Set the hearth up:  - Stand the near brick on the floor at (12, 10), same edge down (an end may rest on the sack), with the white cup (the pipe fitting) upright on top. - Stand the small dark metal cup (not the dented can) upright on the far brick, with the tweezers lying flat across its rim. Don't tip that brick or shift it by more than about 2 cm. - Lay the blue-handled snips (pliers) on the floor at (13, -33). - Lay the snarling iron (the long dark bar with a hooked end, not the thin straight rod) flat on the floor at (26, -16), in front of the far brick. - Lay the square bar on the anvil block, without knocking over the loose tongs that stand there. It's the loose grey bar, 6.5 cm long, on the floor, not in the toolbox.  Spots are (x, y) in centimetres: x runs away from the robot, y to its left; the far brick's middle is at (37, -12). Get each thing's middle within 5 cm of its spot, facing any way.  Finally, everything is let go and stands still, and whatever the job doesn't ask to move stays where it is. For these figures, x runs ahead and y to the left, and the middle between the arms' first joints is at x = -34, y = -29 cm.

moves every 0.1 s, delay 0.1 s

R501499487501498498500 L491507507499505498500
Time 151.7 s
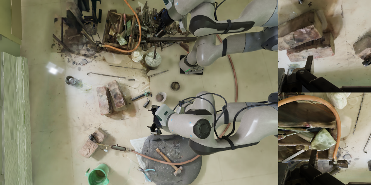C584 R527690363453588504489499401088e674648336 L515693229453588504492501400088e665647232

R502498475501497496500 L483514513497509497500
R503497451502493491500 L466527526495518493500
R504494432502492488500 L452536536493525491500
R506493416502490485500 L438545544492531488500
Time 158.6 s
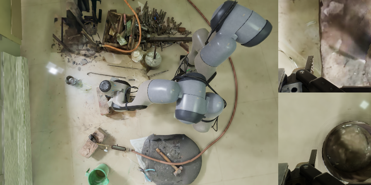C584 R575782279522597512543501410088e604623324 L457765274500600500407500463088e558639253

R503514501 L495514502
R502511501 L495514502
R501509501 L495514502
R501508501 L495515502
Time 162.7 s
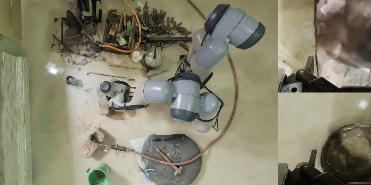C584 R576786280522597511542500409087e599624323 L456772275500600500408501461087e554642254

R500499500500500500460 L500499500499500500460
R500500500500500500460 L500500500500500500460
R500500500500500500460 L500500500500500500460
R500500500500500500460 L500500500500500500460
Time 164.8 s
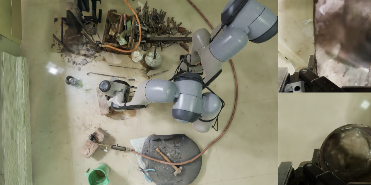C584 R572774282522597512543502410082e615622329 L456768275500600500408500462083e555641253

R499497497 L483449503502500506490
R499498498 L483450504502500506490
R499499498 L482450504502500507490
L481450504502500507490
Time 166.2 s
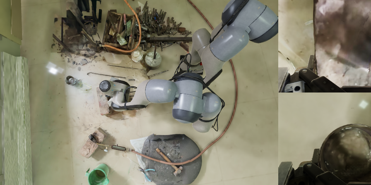C584 R572773281522597511543501410082e616622329 L458769275502600499408502461083e555641254

L488494503501500503490
L486493503501500504490
L486492503501500504490
R494491507500502500490 L480485505502500506490
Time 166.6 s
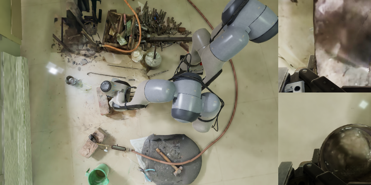C584 R572773281522597511543501410082e616622329 L460772274504600499408503461083e555641254

R487482514500504500490 L474478506503500509490
R479472520500506501490 L471473507503500511490
R472465525499507502490 L467467508504500512490
R469462528499508503490 L464462509504500514490
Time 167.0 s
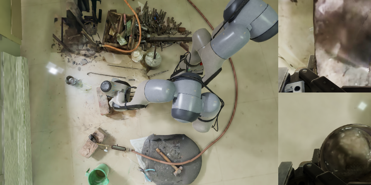C584 R570769284525596510539500408082e618622331 L459772274503600499408502461083e555641254

R475471523500506503490 L466462508504500513490
R472475522500507503490 L468454508504500511490
R468477521501509502490 L472447507504500510490
R462477523501511502490 L474441507504500509490
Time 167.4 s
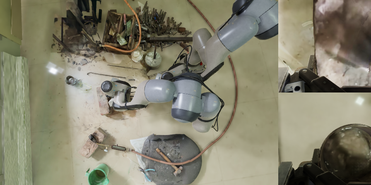C584 R562760289524597506532498405082e626622335 L456771275499600500408499461083e555641254

R466482521502509501490 L475440506504500508490
R461484519503510501490 L478437499503502508490
R458486517503512501490 L481436491503504508490
R452487516503515501490 L485436483503506507490
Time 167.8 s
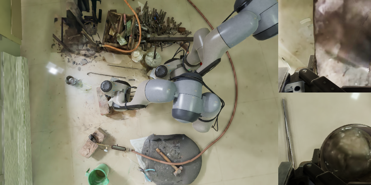C584 R553754293524597502521496402082e626622335 L455769275497600500408498461083e555641253

R460492514504513501490 L486439482503506507490
R457496512504514500490 L490444475502507507490
R455499510504515499490 L493448471502508507490
R449499510504517498490 L496451468502510507490
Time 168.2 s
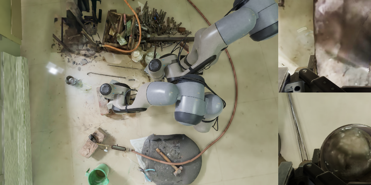C584 R542749296522598498509496401082e623622335 L456766269497600500406498465083e557639251

R456501509504514498490 L494452474502509507490
R454501509504514498490 L493452473502509508490
R452501509504515498490 L491451472502509508490
R448500509504517498490 L491451470502510509490
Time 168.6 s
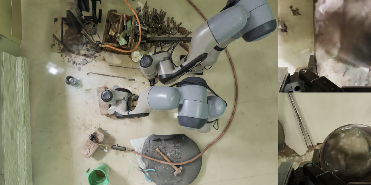C584 R531746297522597494495495400082e615621334 L459766260500600500404500472083e559637248

R456501509504514498490 L488450475503509509490
R454502507504514498490 L489450473502509510490
R452503505504515498490 L490451472502509510490
R448502503503517498490 L491451470502510510490
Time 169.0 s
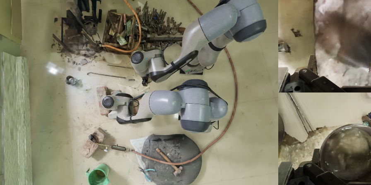C584 R520744298521597491483495402082e607622334 L461766252500600500402500478083e560635245

R456504503503514498490 L490451475502509510490
R454506500503515498490 L490451475502510509490
R452508497504516498490 L490451475502511510490
R448508494504518498490 L490451473502512510490
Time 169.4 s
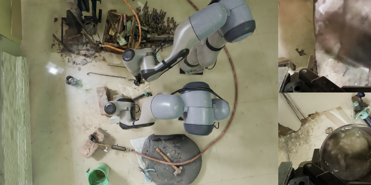C584 R507741297520597487468494405082e597623334 L465767243501600500401501487083e562634242

R456509495504514498490 L488451478502510510490
R456511492503514498490 L489451477502512510490
R455513488503515498490 L490451476502515510490
R451513485503517498490 L491452474502517510490
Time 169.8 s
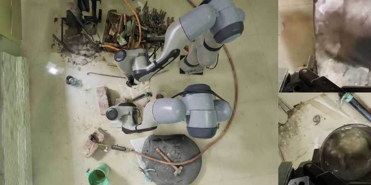C584 R496741294519597484455494411082e588626334 L468767236501600500400501497083e563633239

R458513487503514499490 L488451478502514510490
R458514484503514499490 L489451477502514510490
R457515481504515499490 L490451477502515510490
R453515478504517499490 L491452475502517510490
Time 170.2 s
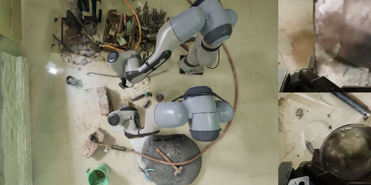C584 R485741289517597481443494418082e579629334 L471767229502600501401502511083e565632237

R459514482504514499490 L489452479502514510490
R457516482503514499490 L490452477501515510490
R455516482503515499490 L490452476501516510490
R451516480503517499490 L491452473501517511490
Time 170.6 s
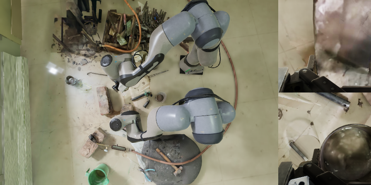C584 R475742283514597479432494426082e571634332 L474767222503600501403502525083e566631235

R458515484503514499490 L489451477501514511490
R457516483503515499490 L490451475501514511490
R455517482503516499490 L490451474501515510490
R451516480503518499490 L491452472501517510490
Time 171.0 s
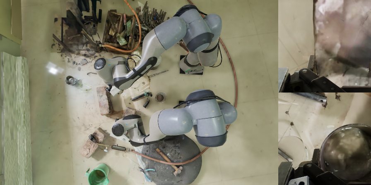C584 R464742277512596476423493436082e564639330 L478767216503600502408502539083e568630233

R458516483504514499490 L488452476500514510490
R457517482504515499490 L488453478500513510490
R454518482503516499490 L487454480500513510490
R450518480503518499490 L486454481500514510490
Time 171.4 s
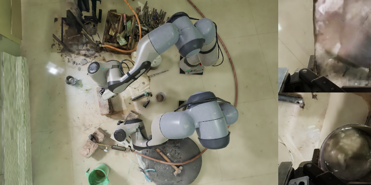C584 R454743271509596474415494447082e557646327 L481767210503600502414502551083e569630231

R457518485503515500490 L485454483500511510490
R455519484503515500490 L484457484500508510490
R453520483503517500490 L483461485500506511490
R454519484503517500490 L482463486500505511490
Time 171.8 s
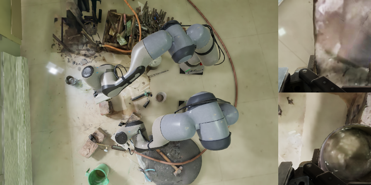C584 R444744264506596473409494459082e550655323 L483768206504600502419502558083e569630230

R459526486503515500490 L480468489500503511490
R464532490503512500490 L478472491500502510490
R473539496503509500490 L476473492500502510490
R479543501504507500490 L473474493500502510490
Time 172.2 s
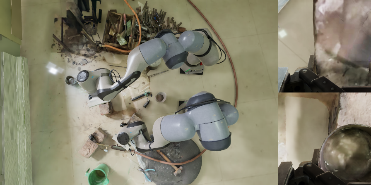C584 R435746259503596472405494469082e545665319 L485770205503600502420502560083e569630230

R485542505504505500490 L472474493500502510490
R487539507504505500490 L473477493501501510490
R488529507503505501490 L476480494501501509490
R488522506503505502490 L479482495501501508490
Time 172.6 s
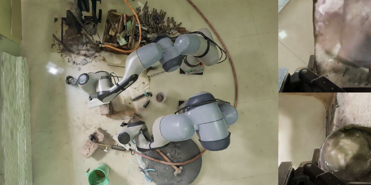C584 R434755258505596473405496470082e542672318 L485771205503600501420501561083e569630230

R489516506503504502490 L481483495501501507490
R489514506503504502490 L483484495502501506490
R490514506503504502490 L485486496502501506490
R490515506503504502490 L487488496502501505490
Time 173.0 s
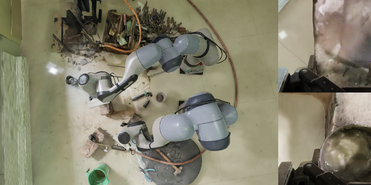C584 R433756258504596473405496471082e541673317 L485772205503600501420501561083e569630230

R491514505502504501490 L489491497502501504490
R494511503501503501490 L491493497502501504490
R496506501 L491493497502501504490
R498501500 L491493497502501504490
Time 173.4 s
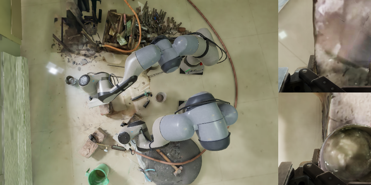C584 R431759260502597475404495473082e541675317 L485772205503600501420501561083e569630230

L491493497502501504490
L491493497502501504490
L491493497502501504490
L491493497501501504490
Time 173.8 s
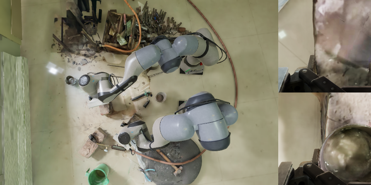C584 R431759260502597475404495474082e541675317 L485772205502600502420500561083e569630230

L490493498500501503490
L490493498500501503490
L490493498499501503490e502499496
L490494498499501503490
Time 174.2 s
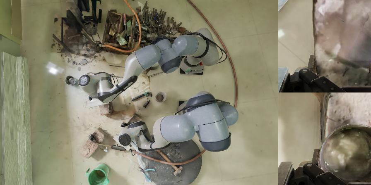C584 R431759260501597475404495474082e541675317 L485771205502600504420499561083e569630229

L490494498499501503490
L489494498498501503490
L489494498498501502490
L489494498498501502490
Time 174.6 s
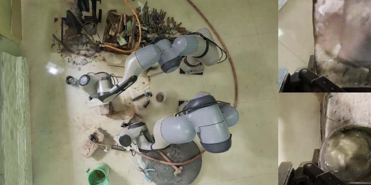C584 R431759260502597475404495474082e541675317 L485771205502600505421498561083e570630228

L489494498498501502490
R501501500500500500514 L488493499498501502514
R501500500500500500506 L488493501498501502505
R501500500500500500506 L488493500498501502505
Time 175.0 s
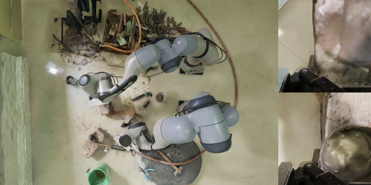C584 R430759260501597475404495474083e541675317 L485771205501600505421498561085e570630228

L490493501
R502498501 L500501503
R502496501 L502505505
R502495501 L502507506
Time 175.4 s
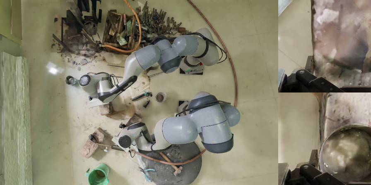C584 R430761260501597475403494475087e540676317 L482768203497600504421495561088e571629228

R502495501 L502507507
R502495501 L502507508
R502495501 L502507508
R502495501 L502507508
R502496501 L502507508
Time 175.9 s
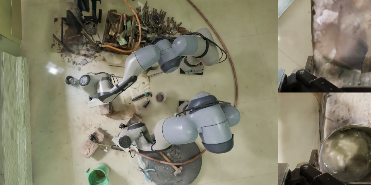C584 R430760259501597475403494474087e540676317 L482768203497600504421495561088e571629228

R503498501 L502507508
R503500501 L502507508
R502501501 L502507508
R501501501 L502507508
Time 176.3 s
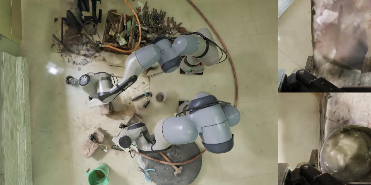C584 R430759260501597475404495474087e541675317 L482768203497600504421495561088e571629228

L502507508
L502507508
L502507508
R500489503 L502495507
R500477506 L503482507
R500465514500498500500 L505467509
R500457520500497500500 L510457511500500496500
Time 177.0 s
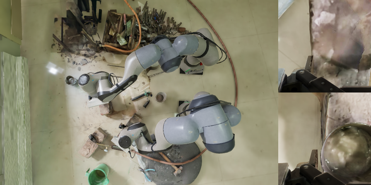C584 R431757261502597475403495474087e541674318 L480764203495600504421494562088e573628229

R500468535502486502488 L531467528499498493493
R501483548504475505488 L548481542498496491493
R503499562505465506475 L564496562497494489486
R505510570506460507486 L575506576497493488492
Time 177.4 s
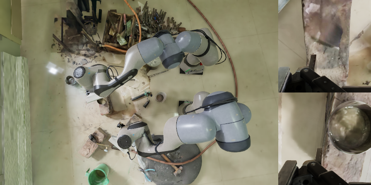C584 R430747271502598478408493460076e542668322 L481749209494600503422493562081e585624231

R507513574506457507474 L582509581496493488484
R507512574506456508485 L584508580496493488491
R507511571506456508475 L584505576495492489484
R507511569506456509487 L583503573495492490492
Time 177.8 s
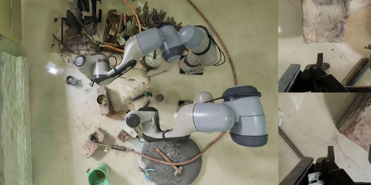C584 R432751295505599487434493425049e544663330 L498747233500600501419499559064e600621236

R506516558505457509477 L582502571494492490485
R506521549505459509488 L581502571495492490492
R505533536503471506489 L579507570496491490483
R504544527502482504500 L576511567496491490490
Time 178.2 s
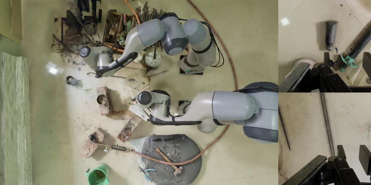C584 R433756315502600494471494404025e546658337 L516745256504600497417505555048e616622238

R501552514501491503500 L566526551496492491490
R497556505500495503500 L556539536497493492500
R493550499500497503500 L542543517498494493500
R490542498500498503500 L530543505499495493500
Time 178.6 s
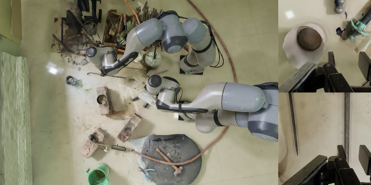C584 R437770320502600495481495402025e545658339 L531748272507600494415509552038e623623239

R488526498500498503500 L522534500499495493500
R487514499500499503500 L518526500499495493500
R487505499500499503500 L517520502499496493500
R487502499500499503500 L516516502499496494500
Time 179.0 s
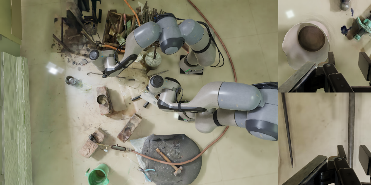C584 R437778320502600495482495402025e543662340 L533754272507600494415509551038e621623239

R487502499500499503500 L516515502499496494500
R487502499500499503500 L516515501499496494500
R488502500 L515514502499496494500
R491504500 L511510502499497495500
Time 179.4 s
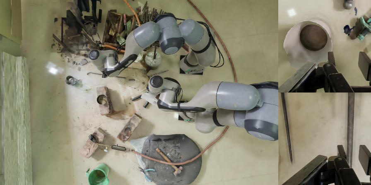C584 R436777320500600495482495402025e543662340 L535756272509599494414511550038e620623239

R493505499 L506505501500499497500
R496504498 L502501501
R498503498 L499497500
L498496500
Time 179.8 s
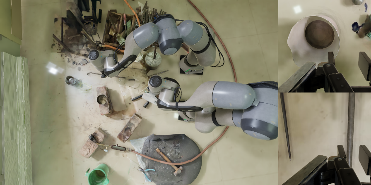C584 R434778320499600495483495402025e542664339 L538759273513599493414515548038e617622240

L498496500
R501497501 L498496500
R502498501 L499497500
R502498501 L500498499
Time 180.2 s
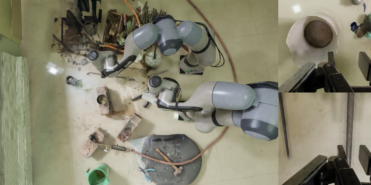C584 R433778319499600495483495402025e542664339 L537758273513599494413514548038e617622240

R503498500 L501498499
R503498500 L501499498
R503498500 L501499498
R503498500 L501498498
R503498500 L501498499
R503498500 L500499499
R503498500
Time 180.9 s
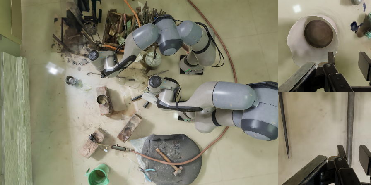C584 R433778320499600495483495402025e542664339 L537758273513599494414515548038e617622239

R503498500
R503498500
R503499500
R503499500
R503500500
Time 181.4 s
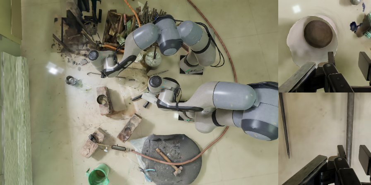C584 R433778320499600495483495402025e542664339 L537757273513599494414514548038e617622239

R503500500
hold
hold
hold
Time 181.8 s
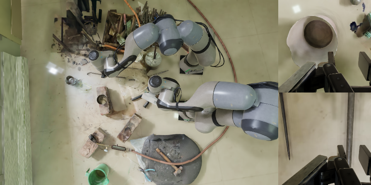C584 R434778320499600495483495402025e542664339 L537758273513599494414514548038e617622239

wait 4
R500507498 L504507495500500502500
R501514495500499500500 L507515489
R501521494 L508523488500500503500
R499526494 L507526490500500503500
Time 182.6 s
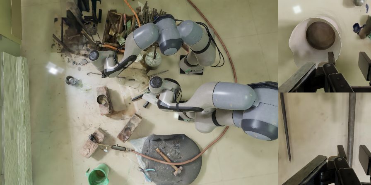C584 R435779320500600495483495402025e542664339 L539760271513599494414514548038e618622239

R495523494 L504521494
R492521494 L502520498
R491518494 L500519501
R490516495 L499520503
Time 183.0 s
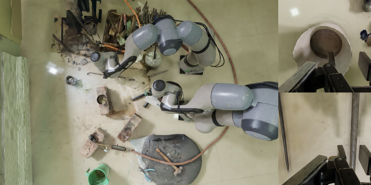C584 R437783319501600495483495402025e542665339 L541765268510599494413512548038e617622239

R490514495 L499520504
R490512495 L499517504
R490511495 L499517504
R489510495 L498516504
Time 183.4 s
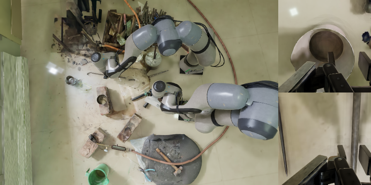C584 R437785319501600495483495402025e541666339 L541768268510599494413512548038e614622240

R489509495 L499516504
R490508496 L499516503
R492506498 L499513503
R493503500 L498511503
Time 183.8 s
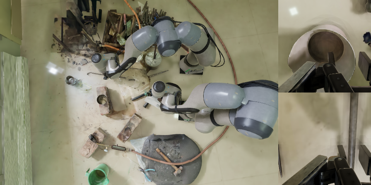C584 R436787318500600494484494402025e541667339 L542771268510599494413512548038e611621241

R495501502 L498508503
R497499502 L497507503
R500498502 L497507503
R502498502 L497507503
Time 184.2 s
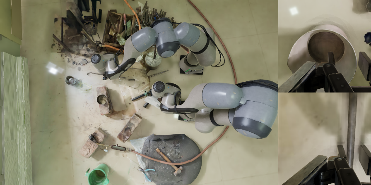C584 R434788318499600495484494402025e540669338 L542772268510599494413512548038e609621241

R503499501 L498506502
R503499501 L498505502
R503499501 L498502501
R503499501 L497500501
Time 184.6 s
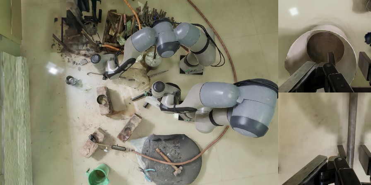C584 R434788318499600495484495401025e540669338 L542773268510599494413512549038e607621242

R503499501 L497499501
R503499501 L498498500
R503499501
R502499501
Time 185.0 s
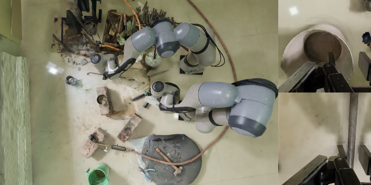C584 R434788318499600495484495401025e540669338 L541774269511599494413512549038e606621242

R502499501 L501499499
R502499500 L501499499
R501499500 L501499499
R501498500
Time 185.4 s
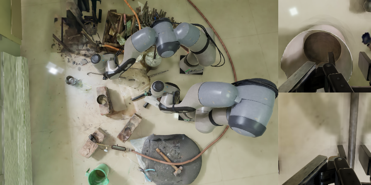C584 R434788318499600495484495401025e540669338 L541773269510599494413512548038e606621242

R501499500
R501498500
R501498500
hold
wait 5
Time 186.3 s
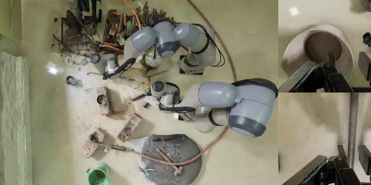C584 R434787318499600495484495401025e540668338 L541774269511599494413512548038e606621242

hold
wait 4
R500500500500500500475 L500499500500500500462
R500499500500500500475 L501499500500500500462
R500500500500500500476 L501499500500500500464
